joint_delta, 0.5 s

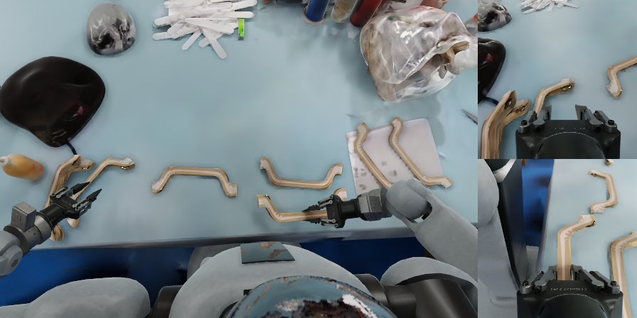R joints -105 28 26 118 5 1 -55, 169 -166 50, -2 71 -70, 100 3 -1, 24. L joints 61 20 49 -106 -71 -29 13, 285 454 94, 60 -37 -71, -54 -84 -1, 41. Camera 107 37 1015, 25 -2 -97, -6 -100 0

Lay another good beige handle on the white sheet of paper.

R336529727505578475510476 L495435405403667632480510
